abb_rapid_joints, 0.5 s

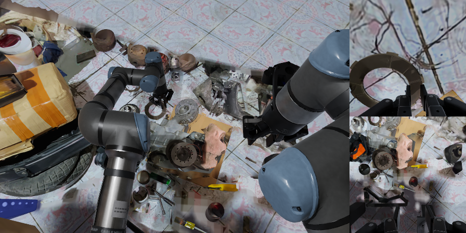R joints -57 -67 -96 -104 95 33, 330 -214 672, 0 10 -100, 0 -100 -10, 42. L joints -93 -171 -39 -75 81 -32, 780 81 20, -25 -14 -96, 50 -87 0, 18. Camera 74 -32 1254, 46 3 -89, 7 -100 0
T_ROB_R: MoveAbsJ [-56.7,-66.8,-96.2,-103.9,95.0,33.0], vmax, fine, tool0;
T_ROB_R: g_MoveTo 42.0;
T_ROB_L: MoveAbsJ [-93.1,-170.8,-39.0,-74.5,80.9,-32.3], vmax, fine, tool0;
T_ROB_L: g_MoveTo 18.4;

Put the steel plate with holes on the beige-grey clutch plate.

T_ROB_R: g_MoveTo 34.9;
T_ROB_L: MoveAbsJ [-93.1,-171.1,-38.8,-74.4,80.9,-32.3], vmax, fine, tool0;
T_ROB_L: g_MoveTo 37.8;
